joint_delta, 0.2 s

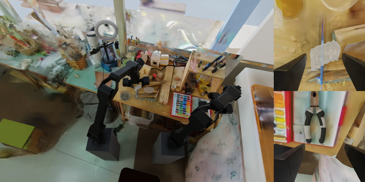R joints -50 96 71 -66 0 -49, 187 -455 172, 0 1 -100, -3 -100 -1, 69. L joints -27 127 99 -58 9 -29, 380 9 112, 0 -17 -98, 3 -98 17, 61. Camera -196 -16 1039, 50 3 -86, 6 -100 0

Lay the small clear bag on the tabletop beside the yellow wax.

R500500500500500500501 L499506495511499498501
